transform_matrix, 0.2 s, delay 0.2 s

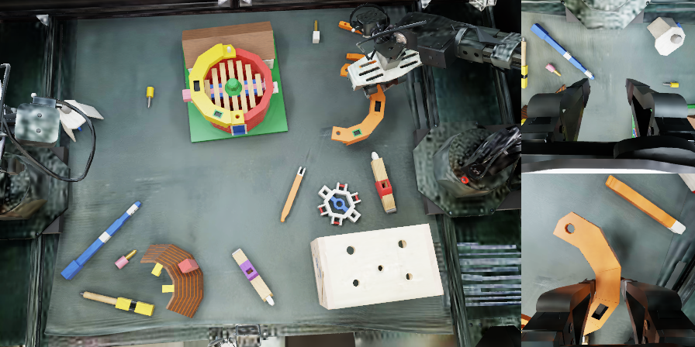R 174 -292 67, -1 -1 -100, 31 -95 1, 27. L 5 331 277, 1 -3 -100, 100 1 1, 38. Camera -191 -26 901, 23 -2 -97, -5 -100 0
right matrix: 0.952 0.307 -0.011 0.174 0.307 -0.952 -0.013 -0.292 -0.014 0.009 -1.000 0.067; gripper: 0.027
left matrix: -0.013 1.000 0.011 0.005 0.999 0.013 -0.033 0.331 -0.033 0.011 -0.999 0.277; gripper: 0.038

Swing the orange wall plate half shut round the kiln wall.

right matrix: 0.900 0.435 0.006 0.209 0.435 -0.900 0.005 -0.232 0.007 -0.002 -1.000 0.110; gripper: 0.000
left matrix: -0.013 1.000 0.011 0.005 0.999 0.014 -0.033 0.331 -0.033 0.011 -0.999 0.277; gripper: 0.039
